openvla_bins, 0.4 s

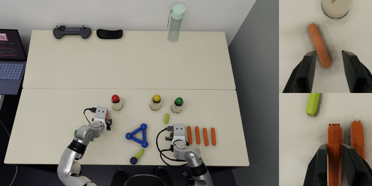R 165 194 1002, -2 -26 97, 100 0 2, 18. L -155 128 1006, 19 -15 97, 97 17 -16, 35. Camera 1020, -1 -42 -91

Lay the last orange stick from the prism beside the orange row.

128 132 135 127 128 129 93 123 120 143 109 90 79 105
